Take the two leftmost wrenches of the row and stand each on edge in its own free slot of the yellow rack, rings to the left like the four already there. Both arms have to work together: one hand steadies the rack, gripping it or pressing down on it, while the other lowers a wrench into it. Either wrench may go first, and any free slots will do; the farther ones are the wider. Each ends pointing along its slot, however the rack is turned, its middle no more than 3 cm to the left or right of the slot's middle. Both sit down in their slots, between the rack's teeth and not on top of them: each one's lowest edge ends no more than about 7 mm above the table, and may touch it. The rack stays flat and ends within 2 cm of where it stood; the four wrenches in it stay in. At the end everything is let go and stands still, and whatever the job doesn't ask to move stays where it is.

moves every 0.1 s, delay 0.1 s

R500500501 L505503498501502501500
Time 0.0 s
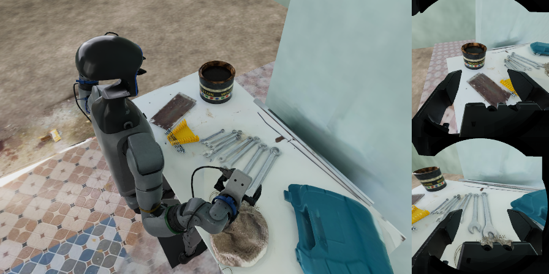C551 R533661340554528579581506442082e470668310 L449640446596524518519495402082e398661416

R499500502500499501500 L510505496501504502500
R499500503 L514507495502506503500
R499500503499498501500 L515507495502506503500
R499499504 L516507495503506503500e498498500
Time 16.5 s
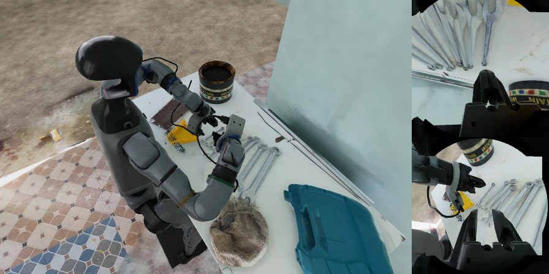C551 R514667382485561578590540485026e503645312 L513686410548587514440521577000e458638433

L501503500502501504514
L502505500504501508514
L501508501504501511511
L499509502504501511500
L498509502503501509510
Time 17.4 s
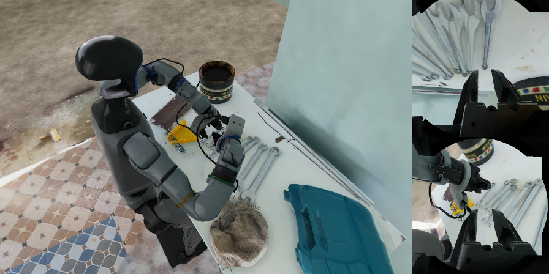C551 R514667382485561577590540486026e503645312 L515688410536591520440506580023e464636429

L498507501503500507500
L498507501502500505500
L498507501501500503500
L498507500
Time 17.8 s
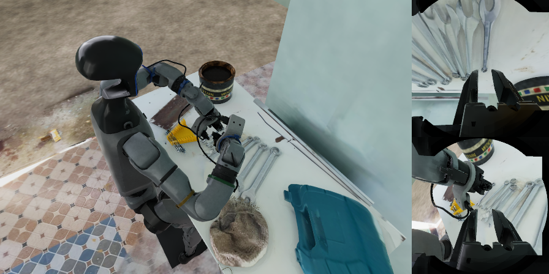C551 R514667382485561577590540486026e503645312 L515690410531592522440501580023e465636427

L498507500
L498507500
L498507500
L498505500
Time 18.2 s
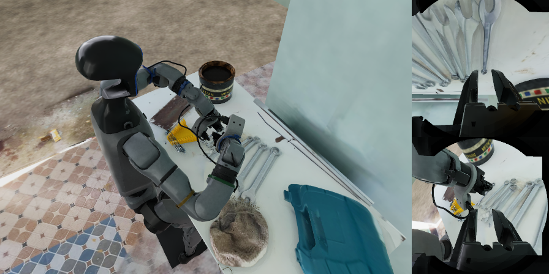C551 R514667382485561577590540486026e503645312 L515692410530593522440500580023e466637426

L498504501
L498503501
L498503501
L498503501
L498503501
L499502501
hold
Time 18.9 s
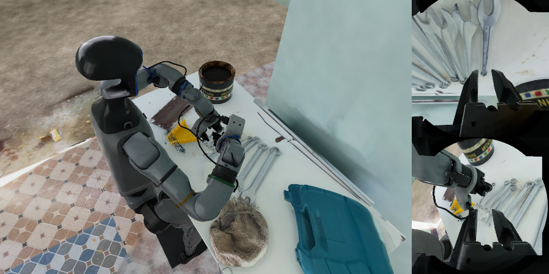C551 R514667382485561577590540485026e503645312 L515692410530593522440500580023e466637426

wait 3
L499501498
L497501498499500501500
L498502498
L498503499
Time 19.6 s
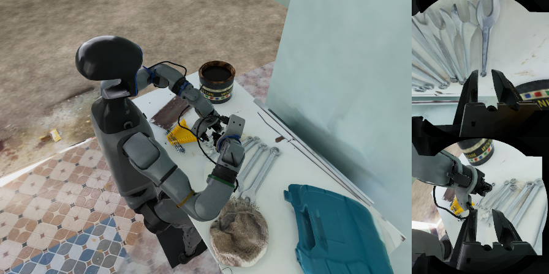C551 R514667382485561577590540485026e503645312 L514693410529593522440500580023e466637426

L499503500
L499504500
L500503500
L500503500
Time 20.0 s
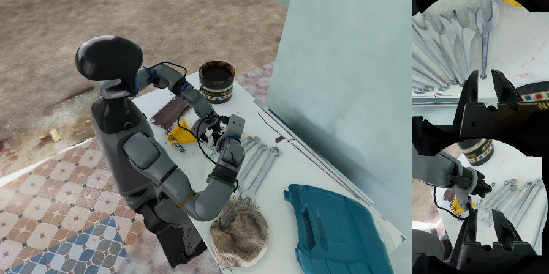C551 R514667382485561577590540485026e503645312 L514694410528593522441500580023e466638426

L501503500
L501504500
L501504500
L501504501
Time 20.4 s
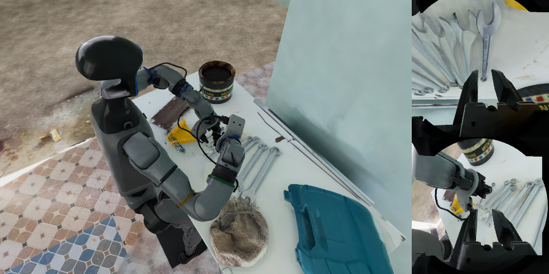C551 R514667382485561577590540485026e503645312 L514695409528594521440500580023e466638426

L500504501
L499504501
L499504500
L498504500
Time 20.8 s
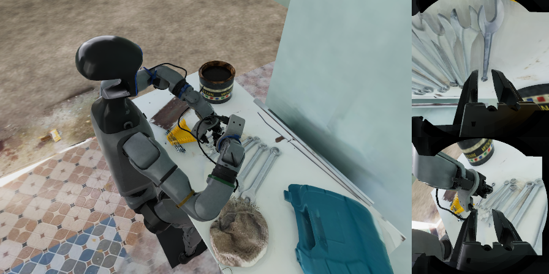C551 R514667382485561577590540485026e503645312 L514695409529593522440500580023e466639426

L498504500
L498504500
L498504500
L498504500
L498504500
L498504500
L498504500500500501477
L498504500500500501477
L498504498500500501490
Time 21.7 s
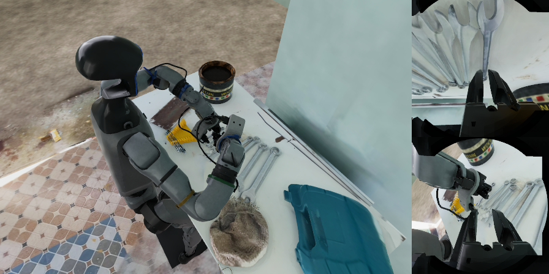C551 R514667382485561577590540486026e503645312 L515695410529593523440500580010e466639426

L497504498500501501493
L497504499500500501493
L498504498499501501493
L498504499
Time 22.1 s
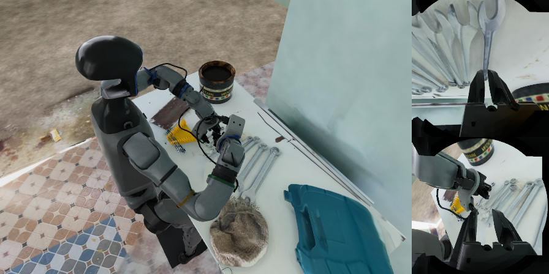C551 R514667382485561577590540486026e503645312 L515695410529593523440499580008e466639426

L498504498
L498504498
L498504498
L498504498
L498504498
L498504498
L498504498
L499498499499500499493
L500492499498499497493
L501487500497498496493
L503482501497498494493
L505480501497498494493
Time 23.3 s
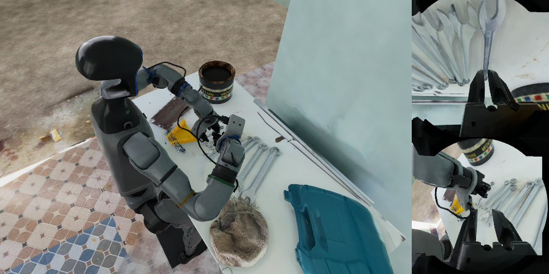C551 R514667382485561577590540486026e503645312 L514693410531593521439502579008e465638427

L505480500497498493493
L505483499497498494493
L501485500495496489493
L499485501494494484493
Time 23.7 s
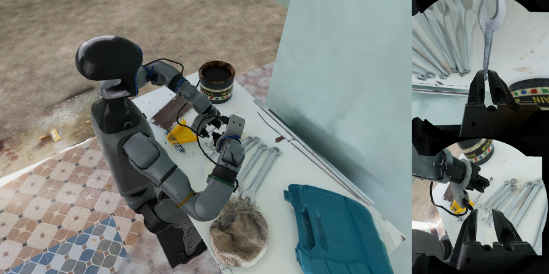C551 R514667382485561577590540486026e503645312 L515688411537591520437509577008e462637430

R498501505e502498501 L498484501493493480493
R496502511e504500506 L500484499493494479493
R495502510 L501486499495496484493
R494503511 L501486499495496484493
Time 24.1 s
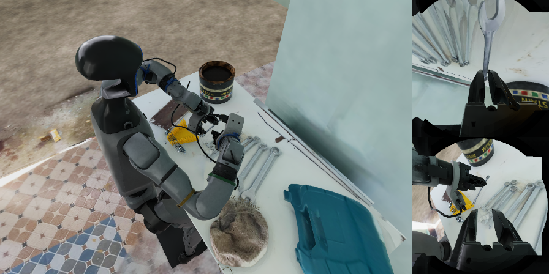C551 R513668385486562577591539486026e504645313 L513685412553583516434528570008e455639435

R494504513 L500486500494495483493
R494503512 L500488501495495485493
R495503511 L500486500495495484493
R494504512 L499485500494495482493
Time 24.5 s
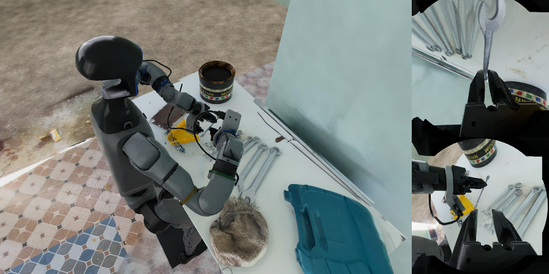C551 R512668388486562577591539486026e505646316 L512683412563576515435541564008e450642436

R495503511 L499487501495496485493
R495503511 L500485500496496484493
R495503511 L500486501495495484493
R494502512 L498487502495495485493
